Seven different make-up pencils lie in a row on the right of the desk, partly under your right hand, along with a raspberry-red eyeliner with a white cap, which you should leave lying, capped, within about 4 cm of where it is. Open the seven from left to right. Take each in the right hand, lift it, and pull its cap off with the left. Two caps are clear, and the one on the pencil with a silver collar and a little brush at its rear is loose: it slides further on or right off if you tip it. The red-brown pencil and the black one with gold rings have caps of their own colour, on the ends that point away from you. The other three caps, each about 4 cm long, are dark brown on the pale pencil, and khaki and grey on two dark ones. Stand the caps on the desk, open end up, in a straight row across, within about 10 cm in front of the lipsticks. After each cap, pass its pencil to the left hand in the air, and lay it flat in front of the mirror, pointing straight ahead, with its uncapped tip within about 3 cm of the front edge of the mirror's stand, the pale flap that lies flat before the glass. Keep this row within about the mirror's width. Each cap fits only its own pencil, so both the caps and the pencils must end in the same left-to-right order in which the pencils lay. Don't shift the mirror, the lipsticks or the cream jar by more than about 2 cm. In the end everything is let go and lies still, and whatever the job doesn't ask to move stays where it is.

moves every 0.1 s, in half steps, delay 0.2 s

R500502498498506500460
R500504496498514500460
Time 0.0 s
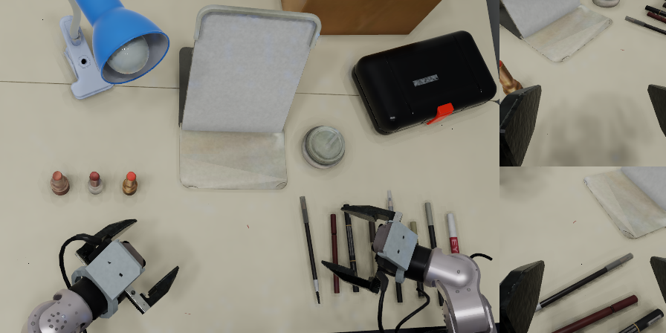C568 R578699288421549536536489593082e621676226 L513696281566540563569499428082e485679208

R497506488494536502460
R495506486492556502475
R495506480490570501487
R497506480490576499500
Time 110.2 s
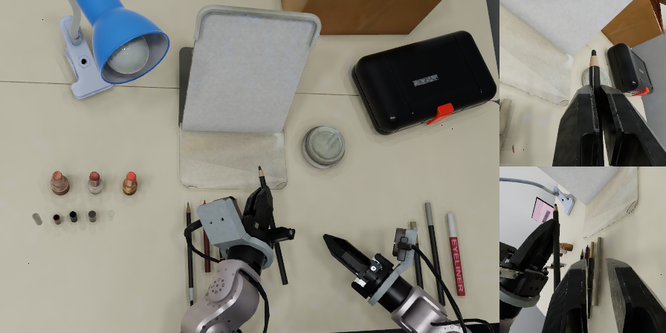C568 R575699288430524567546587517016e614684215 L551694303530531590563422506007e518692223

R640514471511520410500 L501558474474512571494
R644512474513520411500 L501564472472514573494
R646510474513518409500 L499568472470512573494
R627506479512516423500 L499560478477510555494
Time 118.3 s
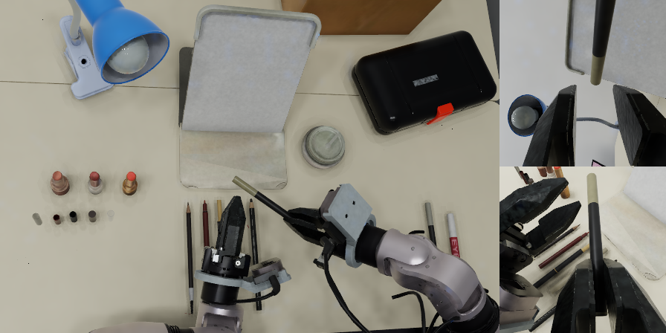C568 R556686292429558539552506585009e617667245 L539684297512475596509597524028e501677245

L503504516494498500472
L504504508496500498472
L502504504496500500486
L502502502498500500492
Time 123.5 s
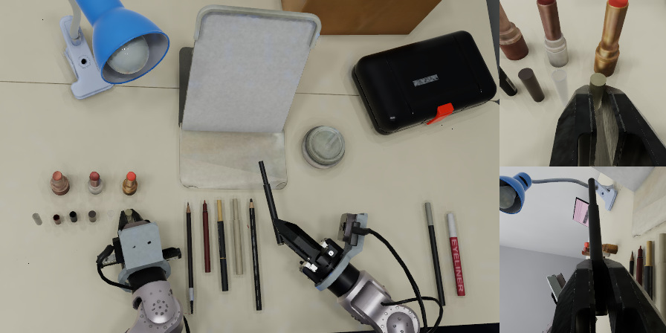C568 R555696292423501564516597518009e602690221 L504712295473542587596500529009e497688216

R488500491 L510506495498504500509
R486500491 L508506494498504500506
R488498491 L508506494
R490500493 L506504494
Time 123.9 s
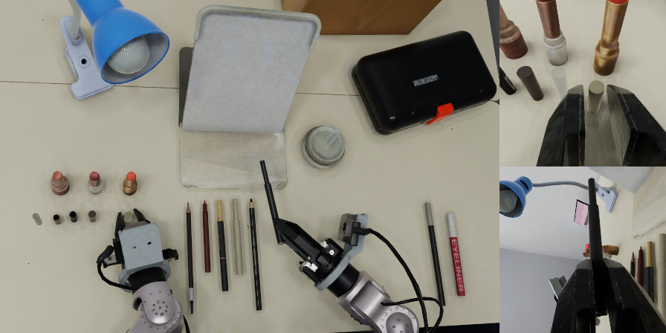C568 R555696292423500564515597517009e602690221 L504712295474542587596500529018e497688215

R494498496 L504502496
hold
hold
hold
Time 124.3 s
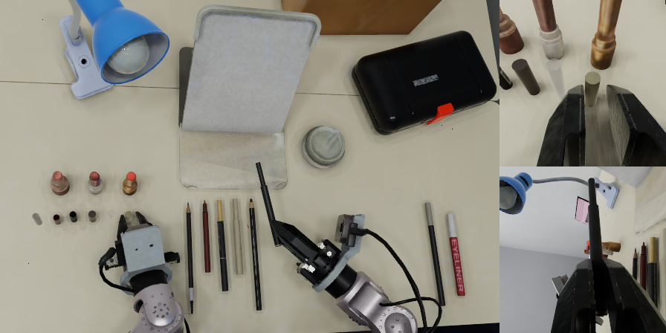C568 R553696292422500563514598517009e602690221 L505713294475543587596501528018e497688215

hold
L502494492
L505490482
L522472463500500492500
L539456450501502484500
L573444476504510460500
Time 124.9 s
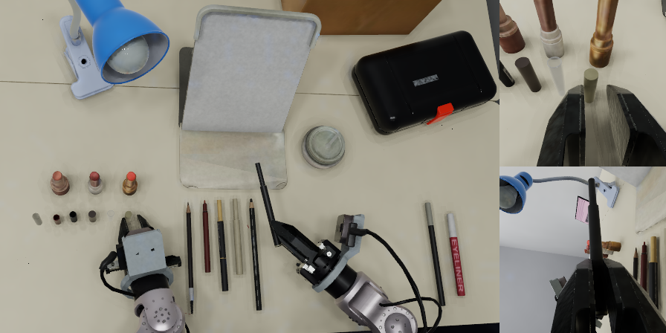C568 R553696291422500563514598517009e602690221 L505712293475542587596500527018e497688214

L598442505505516442500
L613446530506518428506
L616450536504518422506
L616454540504520420500
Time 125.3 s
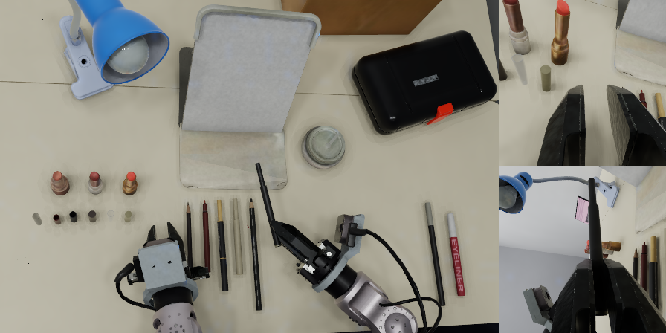C568 R553696291422500563514598517009e602690221 L518702290491543590595476521019e500689212

L616456542504520420500
L598464535504518432500
L583470528503516444500
L549486517500510468500
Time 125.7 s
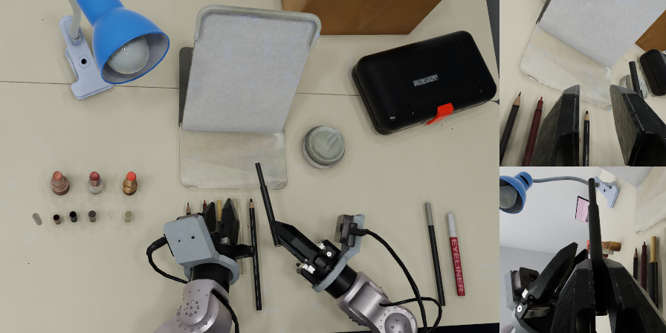C568 R553696291422500563514598517009e602690221 L536694296516538591579439511023e508692219

L528494507499506482500
L514500501498504492500
L512498499500504494500
L512498499
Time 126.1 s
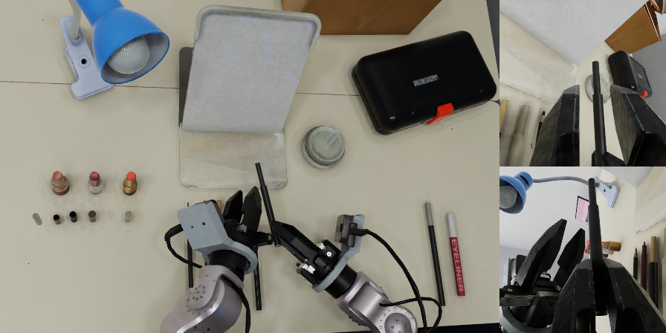C568 R553696291422500563514598517009e602690221 L545690300529531591564423506023e513692222

L510498499
L508500498
L506500498
L506500500
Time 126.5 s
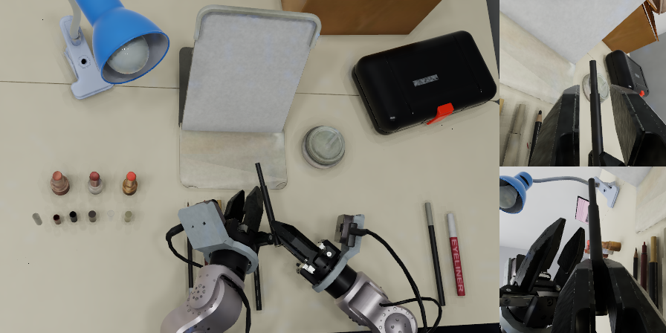C568 R553696291422500563514598517009e602690221 L545690300530531590562422506023e513692222

L504498500
hold
hold
hold
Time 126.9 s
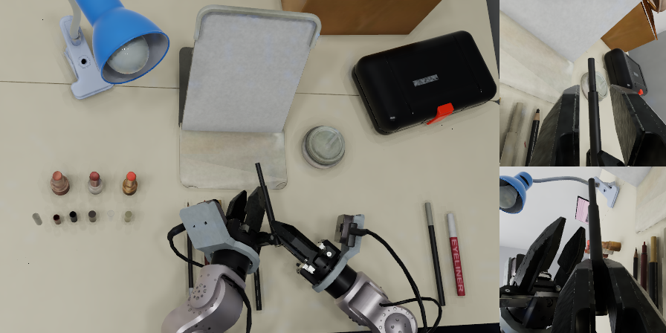C568 R553696291422500563514598517009e602690221 L546690300531530590562421505023e514692222

hold
L504504500
L508506502
L522518509
L529528512
L527526511
L518518507
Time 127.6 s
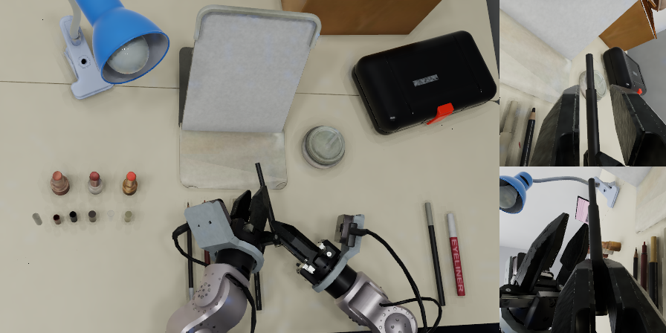C568 R553696291422500563514598517009e602690221 L549692301532530590561421505023e515692222

L508510504500498504477
L504506502500500502477
L502502502500500502490
L500502500500500502493
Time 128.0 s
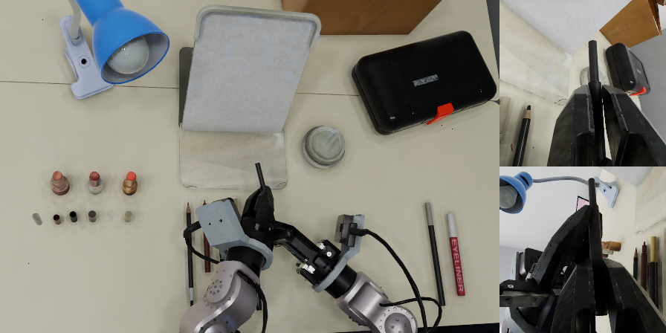C568 R553696291422500563514598517009e602690221 L552694302531531590561421506010e517692223

L500502500500500502493
L500502500500500502493
R498500500500500500514
R500500500500500500508
hold
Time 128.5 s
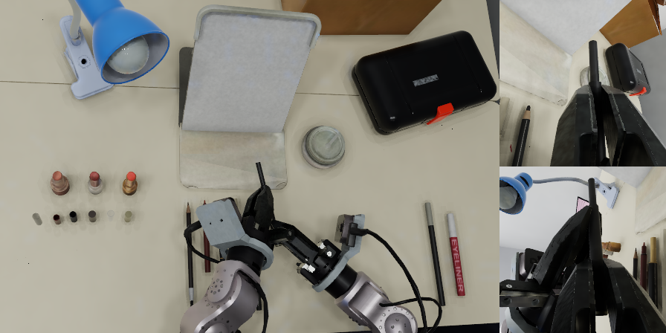C568 R553696292422500563514598517010e602690221 L552695302531531590561421506009e517692223

hold
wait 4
R518498503
R536496506500502498500
R578498504503504480500
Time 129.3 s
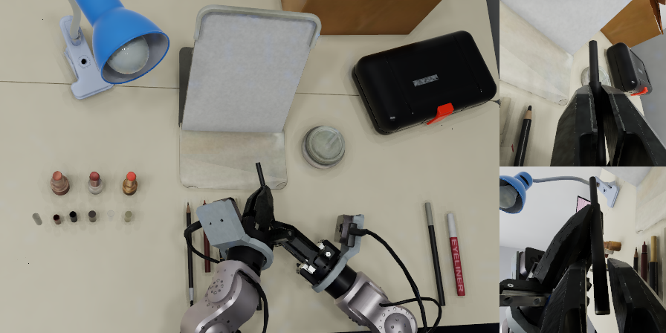C568 R553696291422500563514598517017e602690221 L552695302531531590562422506009e517692223

R612506500502510462500
R635512489505512438500 L500502498500500502493
R639512483508514428500 L502504498498500504493
R647514482510516418507e556454457 L511520489491504526493
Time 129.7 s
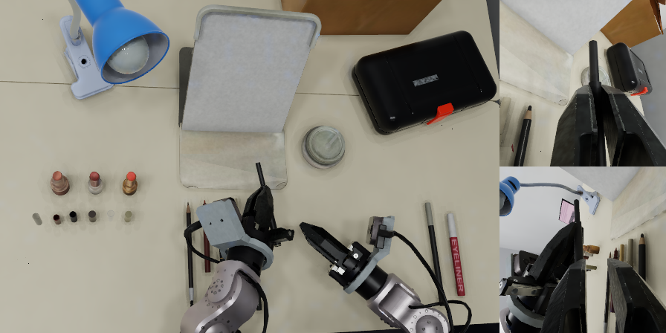C568 R568697291425513565531593517017e611686219 L552695302531531590562422506009e517692223

R651516484511518414507e546454456 L517536481484508543493
R659516484513518413500 L526552471477514561493
R663516485511518410500 L526562467474516571493
R608504496511514441500e519470475 L515546477481510549493e507492524
